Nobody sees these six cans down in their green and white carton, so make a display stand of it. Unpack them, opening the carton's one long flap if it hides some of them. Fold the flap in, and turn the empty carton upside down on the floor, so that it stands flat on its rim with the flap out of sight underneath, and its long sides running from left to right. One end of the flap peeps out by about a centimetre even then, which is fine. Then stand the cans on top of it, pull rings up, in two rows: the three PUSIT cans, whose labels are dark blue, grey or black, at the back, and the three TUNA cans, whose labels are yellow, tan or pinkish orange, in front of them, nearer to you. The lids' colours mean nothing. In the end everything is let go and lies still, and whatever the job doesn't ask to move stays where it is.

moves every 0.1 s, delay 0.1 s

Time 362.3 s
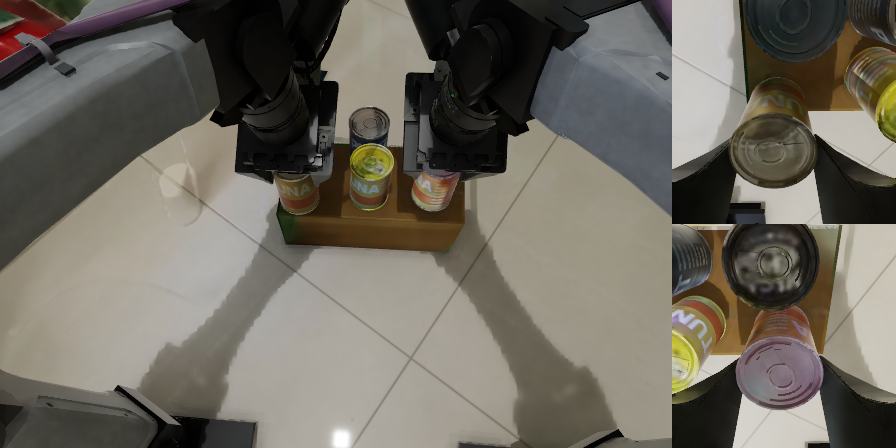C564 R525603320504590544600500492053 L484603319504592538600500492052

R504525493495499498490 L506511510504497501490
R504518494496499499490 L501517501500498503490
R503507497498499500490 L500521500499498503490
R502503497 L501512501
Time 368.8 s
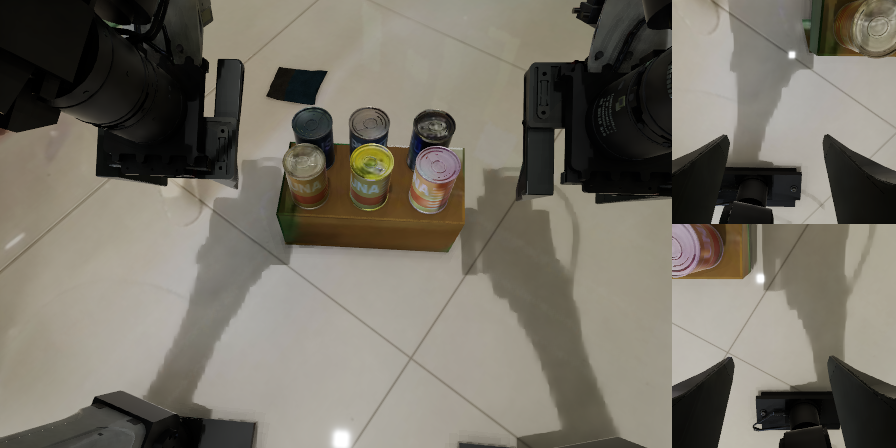C564 R548584300504591542600498494071 L461584306503591542600500494070

hold
hold
hold
hold
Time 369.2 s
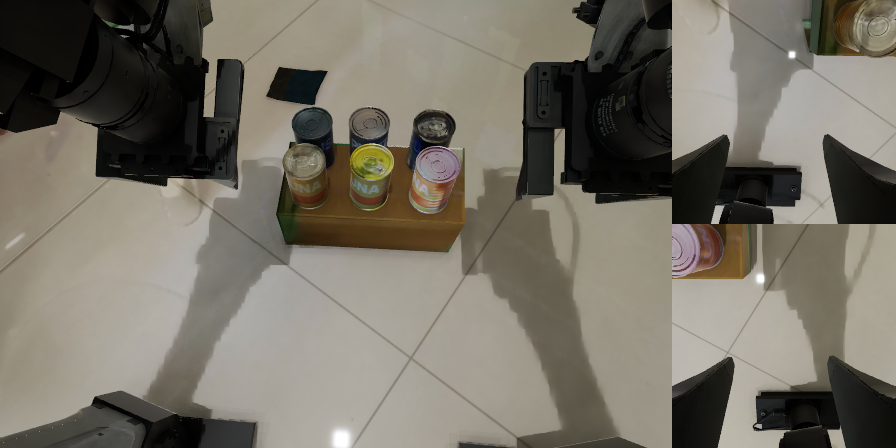C564 R548584300504591542600498494071 L461584306503591542600500494070

done
